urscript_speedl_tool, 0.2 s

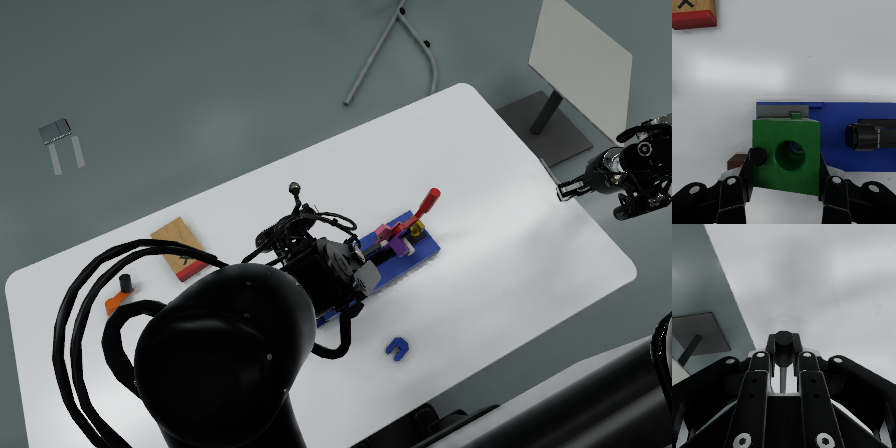R 478 802 469, -8 97 23, -95 -1 -31, 18. L -59 722 240, -16 95 25, 84 0 54, 49. Camera 847, 0 89 45, 100 0 0

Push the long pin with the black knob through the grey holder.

speedl(in_tool([0.000, 0.005, -0.006, -0.01, -0.01, 0.00]), a=5) # right
rq_move(255) # right
speedl(in_tool([0.000, 0.000, 0.000, 0.00, 0.00, 0.00]), a=5) # left
rq_move(235) # left
